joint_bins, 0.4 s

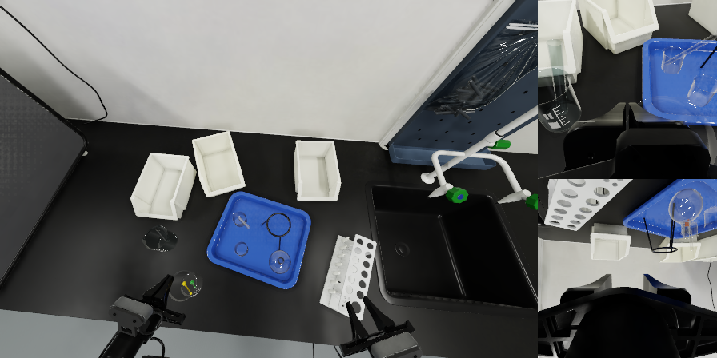R joints 14 40 -28 16 20 -16, 237 -230 219, 86 29 -42, -32 95 0, 39. L joints -10 47 -17 6 9 -7, 254 267 157, 88 -16 -45, -18 -98 0, 2. Camera 280 -5 776, 45 2 -89, 7 -100 1

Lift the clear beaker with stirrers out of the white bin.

128 128 128 128 128 128 117 128 126 139 135 118 121 0
